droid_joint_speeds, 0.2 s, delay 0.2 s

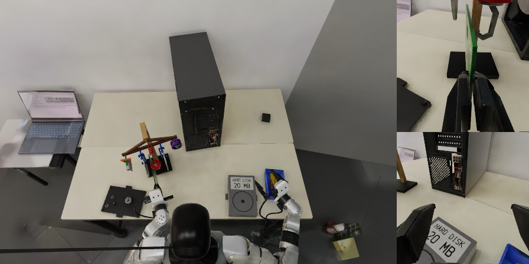R joints 17 -63 -28 4 63 -1 51, 280 -296 186, 85 52 -8, 52 -85 4, 81. L joints 3 32 -19 -50 -40 27 61, 275 176 119, 93 29 -23, 30 -95 4, 3. Camera -83 -37 1147, 53 2 -85, -1 -100 -3

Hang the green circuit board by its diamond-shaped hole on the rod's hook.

[0.00, 0.00, 0.00, 0.00, 0.00, 0.00, 0.00, 0.00, -0.14, -0.12, -0.15, 0.09, 0.08, 0.05, 0.09, 1.00]
